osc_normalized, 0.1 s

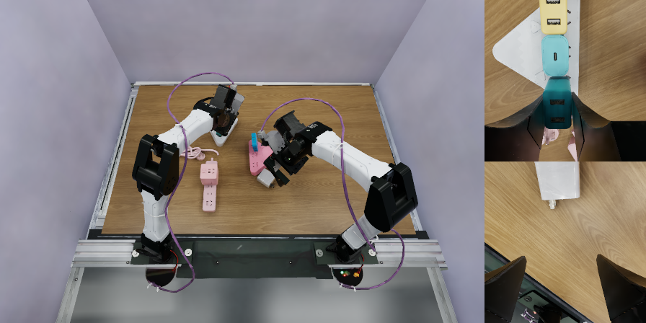R 241 -113 109, 8 28 -96, 75 -65 -13, 78. L 451 118 92, 56 -10 -82, -46 -86 -20, 25. Camera -155 34 940, 48 0 -88, 0 -100 0

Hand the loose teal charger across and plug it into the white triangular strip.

[-0.002, 0.017, -0.025, -0.005, -0.023, 0.019, -0.94, 0.001, 0.001, -0.004, 0.000, 0.000, 0.000, 1.00]
